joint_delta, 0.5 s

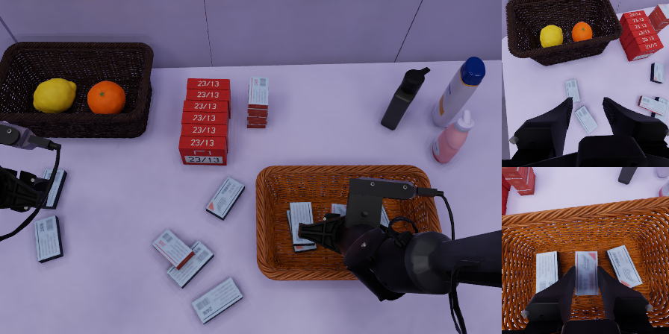R joints 44 101 -27 84 -25 -40, 264 -177 42, 53 -2 -85, -10 -99 -4, 35. L joints 16 83 -36 -45 28 68, 305 321 135, 48 -15 -86, -29 -96 1, 54. Camera 32 -19 685, 47 -1 -88, -1 -100 0

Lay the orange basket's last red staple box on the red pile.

R501484511498499504498 L500500500500500500501
